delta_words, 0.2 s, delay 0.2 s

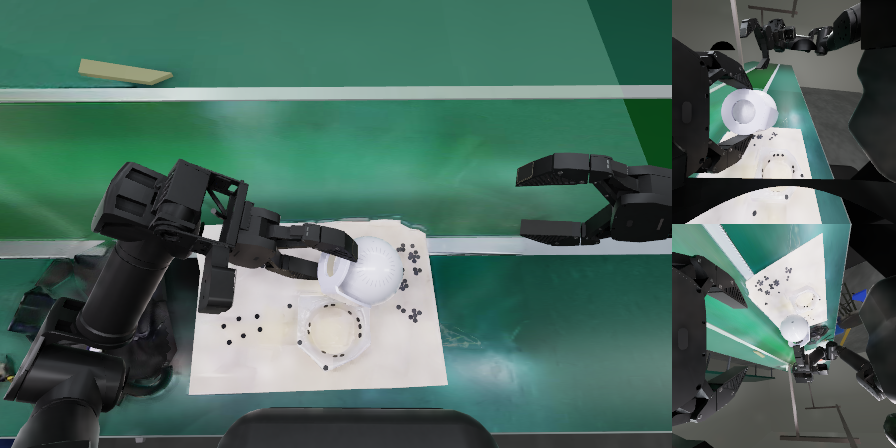R 238 460 215, -85 47 23, -41 -87 26, 108. L 8 540 150, 84 54 -10, -54 83 -9, 88. Camera 762, 0 93 37, 100 0 0

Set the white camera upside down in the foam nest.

R right 9 away 3 tipright 2 close 1 L left 2 down 23 near 31 tipaway 6 cw 6 tipleft 20 close 15
